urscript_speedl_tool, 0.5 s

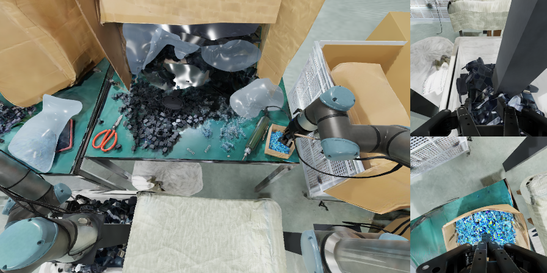R 312 698 329, -14 99 6, -46 -1 -89, 2. L -604 994 69, 62 79 -2, -4 0 -100, 52. Camera 745, -2 89 45, 100 2 0

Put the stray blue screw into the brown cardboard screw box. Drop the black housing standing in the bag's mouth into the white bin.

speedl(in_tool([0.001, 0.001, -0.001, 0.00, 0.00, -0.01]), a=5) # right
rq_move(249) # right
speedl(in_tool([0.002, 0.000, -0.006, 0.00, 0.00, 0.00]), a=5) # left
rq_move(104) # left
